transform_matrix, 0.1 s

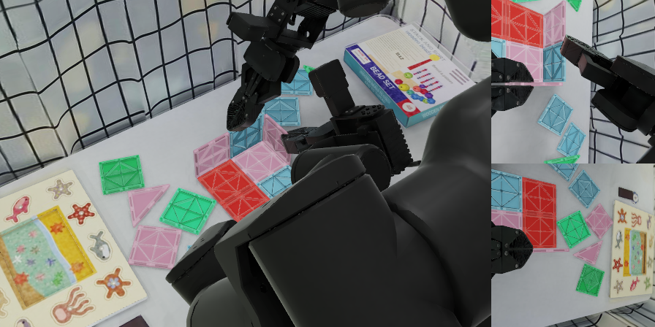R 516 -15 92, -2 58 -82, 100 5 1, 0. L 446 -87 67, 76 6 -65, 7 -100 -2, 6. Camera -108 381 872, 53 -36 -77, -56 -83 0
right matrix: -0.051 0.998 -0.022 0.516 0.815 0.054 0.577 -0.015 0.578 0.011 -0.816 0.092; gripper: 0.000
left matrix: 0.646 0.069 0.761 0.446 0.031 -0.997 0.064 -0.087 0.763 -0.017 -0.646 0.067; gripper: 0.006

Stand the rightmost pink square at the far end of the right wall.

right matrix: -0.045 0.999 -0.026 0.514 0.820 0.052 0.570 -0.018 0.571 0.004 -0.821 0.088
left gripper: 0.000
